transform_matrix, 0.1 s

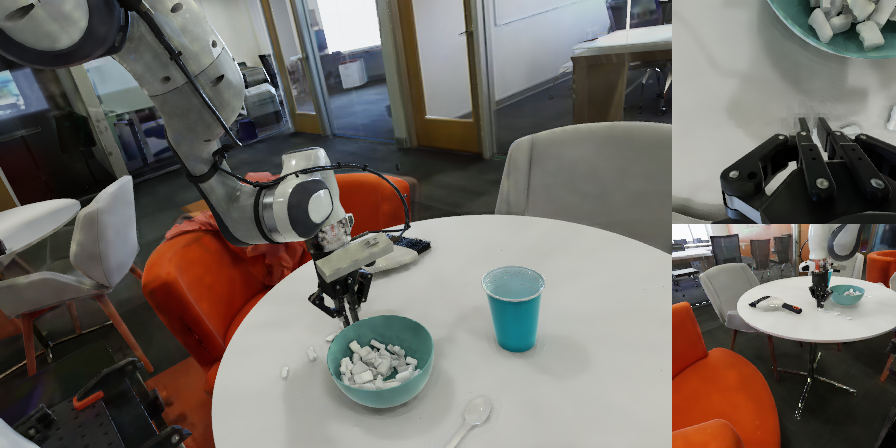R 568 -35 20, -3 -11 -99, -98 21 1, 16. Camera 177 -604 535, 54 74 -40, 73 -65 -22
matrix: -0.206 -0.978 -0.029 0.568 -0.972 0.208 -0.105 -0.035 0.109 0.006 -0.994 0.020; gripper: 0.016

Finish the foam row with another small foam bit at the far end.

matrix: -0.207 -0.978 -0.023 0.569 -0.973 0.209 -0.103 -0.035 0.106 0.001 -0.994 0.036; gripper: 0.020
